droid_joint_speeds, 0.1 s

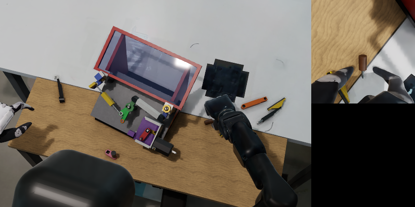R joints -63 -36 71 24 -19 6 25, 544 -149 21, -1 2 -100, 79 61 0, 31, tips 2 88 169, 1 139 182, -12 97 120, -32 101 120, -51 103 119. L joints 4 30 46 -43 16 3 -49, 312 323 217, 53 -51 -68, 82 8 57, 34, tips -13 107 156, -14 163 161, 5 116 106, 20 117 104, 41 119 105. Camera -16 -147 1315, 39 13 -91, 31 -95 0

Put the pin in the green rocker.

[0.03, 0.03, 0.01, 0.05, -0.02, -0.01, -0.03, 0.69, 0.000, 0.000, 0.000, 0.000, 0.000, 0.000, 0.000, 0.000, 0.000, 0.000, 0.000, 0.000, 0.000, 0.000, 0.000, 0.00, 0.00, 0.00, 0.00, 0.00, 0.00, 0.00, 0.56, 0.000, 0.000, 0.000, 0.000, 0.000, 0.000, 0.000, 0.000, 0.000, 0.000, 0.000, 0.000, 0.000, 0.000, 0.000]
